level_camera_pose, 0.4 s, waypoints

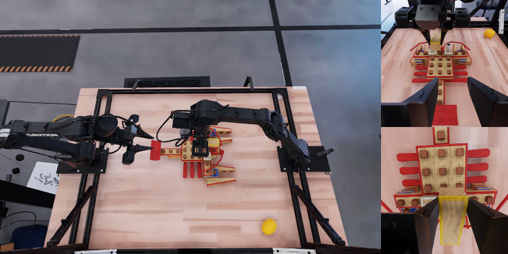R 39 857 336, -3 100 0, 5 0 100, 31. L -151 786 297, 86 50 -1, 0 -1 -100, 36. Camera 1024, 0 91 42, 100 0 0
R510714334497600500505500600031 L462696324586550499500499400036

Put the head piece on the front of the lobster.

R509717332499600501501499600000 L462696324586550499500499400037
